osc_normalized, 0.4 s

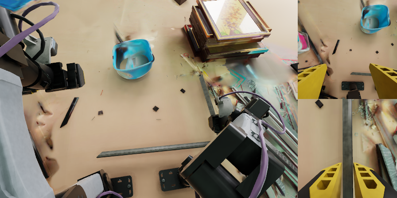R 188 -321 51, 48 -3 -88, -5 -100 0, 20. L 275 201 323, 47 0 -88, 2 -100 1, 93. Camera -18 -7 687, 48 -7 -87, -15 -99 0

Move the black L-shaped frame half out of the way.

[-0.023, -0.010, -0.092, -0.001, 0.004, 0.003, 1.00, 0.000, 0.000, 0.000, 0.000, 0.000, 0.000, -1.00]
